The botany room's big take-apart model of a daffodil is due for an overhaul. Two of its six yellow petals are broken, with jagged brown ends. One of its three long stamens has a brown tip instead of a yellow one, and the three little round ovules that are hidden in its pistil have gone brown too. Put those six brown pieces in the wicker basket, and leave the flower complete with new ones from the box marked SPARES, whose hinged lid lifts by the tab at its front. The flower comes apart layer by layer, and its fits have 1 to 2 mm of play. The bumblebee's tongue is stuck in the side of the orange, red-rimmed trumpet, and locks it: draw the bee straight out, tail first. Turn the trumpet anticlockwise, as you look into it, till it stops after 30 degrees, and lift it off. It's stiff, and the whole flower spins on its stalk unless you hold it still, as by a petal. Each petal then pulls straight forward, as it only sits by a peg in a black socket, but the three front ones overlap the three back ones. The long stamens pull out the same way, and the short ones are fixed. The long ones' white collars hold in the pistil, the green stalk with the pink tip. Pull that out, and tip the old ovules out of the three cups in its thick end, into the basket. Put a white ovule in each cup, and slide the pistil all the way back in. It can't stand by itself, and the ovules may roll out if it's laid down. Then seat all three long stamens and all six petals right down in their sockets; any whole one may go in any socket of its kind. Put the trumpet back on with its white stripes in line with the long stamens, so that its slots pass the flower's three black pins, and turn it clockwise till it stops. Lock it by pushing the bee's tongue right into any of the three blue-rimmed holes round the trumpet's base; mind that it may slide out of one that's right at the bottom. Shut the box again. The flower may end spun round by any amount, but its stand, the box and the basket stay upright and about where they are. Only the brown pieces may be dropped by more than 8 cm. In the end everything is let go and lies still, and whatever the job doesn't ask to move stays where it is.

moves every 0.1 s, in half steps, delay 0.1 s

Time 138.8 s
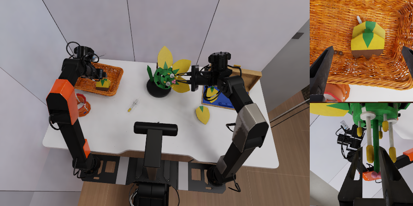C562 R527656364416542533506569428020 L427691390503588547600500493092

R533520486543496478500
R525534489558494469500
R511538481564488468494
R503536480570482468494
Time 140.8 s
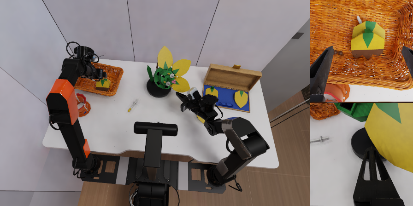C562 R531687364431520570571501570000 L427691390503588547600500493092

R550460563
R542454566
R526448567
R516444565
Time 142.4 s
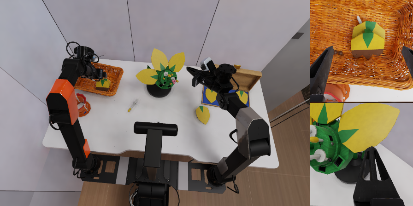C562 R540659381432520571572500569000 L427691390503588547600500493092

R504500498
R504502500
R504502500
hold
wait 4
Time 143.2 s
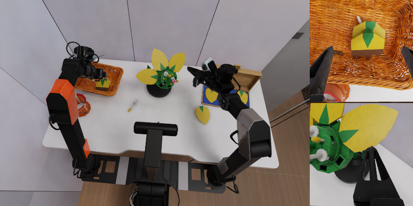C562 R541659380432520571572500569000 L427691390503588547600500493092

R512502501504508496514
R522504505506514492506
R545504509511528483500
R565502512517540477500
R573512512514546473508
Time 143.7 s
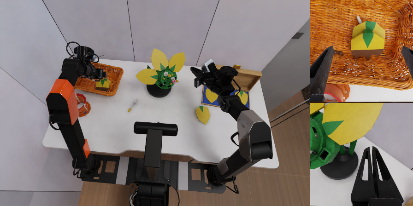C562 R547662383445523581581490558003 L427691390503588547600500493092

R575518514512548471508
R565534518499542482510
R557550521488534497506
R549570521469526518510
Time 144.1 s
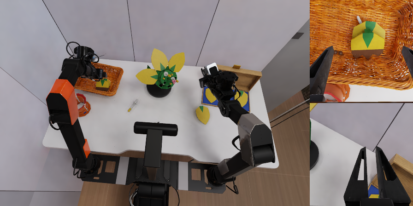C562 R562666386477525594592474529014 L427691390503588547600500493092

R547592521454520535508
R555598521455526527513
R561604521461534510510
R563616516466538504507
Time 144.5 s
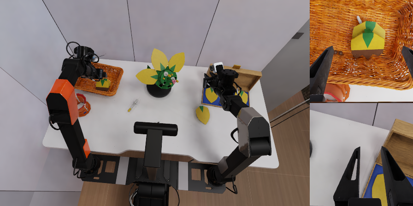C562 R573682389488547588599496516029 L427691390503588547600500493092

R565622512470538504500
R563616508472536504500
R558604507476534503500
R540574504482526501500
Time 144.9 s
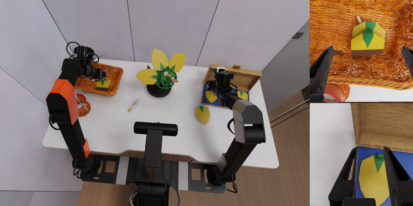C562 R585702391508562578599500490033 L427691390503588547600500493092

R526552502488516501500
R510524503496508500500
R506508504
hold
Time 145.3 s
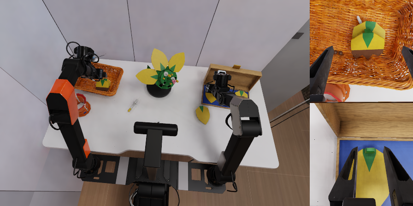C562 R590712391515568572598499480033 L427691390503588547600500493092

R500496504
R500496502
R500496502
R500498502
R498498502
hold
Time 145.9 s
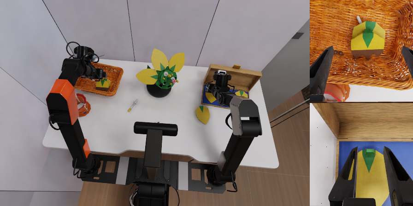C562 R590711391516568572598499479033 L427691390503588547600500493092

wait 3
R502516506500498502500
R503530510
R502542508
R502548504
R502532502
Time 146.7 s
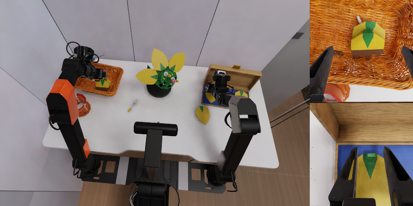C562 R590715393515566573598500479033 L427691390503588547600500493092

R502518500
R502508500498500500473
R502504500498500500473
R502504498498500500485
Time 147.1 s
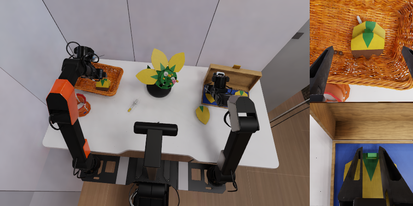C562 R591717394515567572598500479017 L427691390503588547600500493092

R502504498498500500494
R502502498498500500494
R500504498498500500494
R500480500
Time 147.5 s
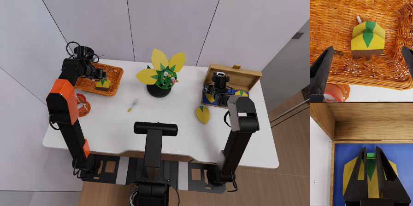C562 R591718394515567572598500479013 L427691390503588547600500493092

R500458500
R500442502
R500432504506500500490
R500452504506500500490
